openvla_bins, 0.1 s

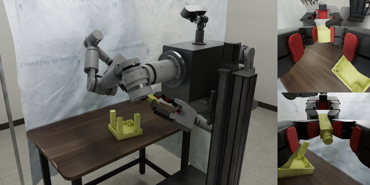R 81 40 1564, -89 -46 -4, 33 -68 65, 5. L 46 13 1551, 71 63 30, -36 70 -62, 42. Camera 784, 0 -94 -34

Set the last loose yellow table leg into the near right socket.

128 128 128 128 128 128 48 128 128 129 129 128 127 0
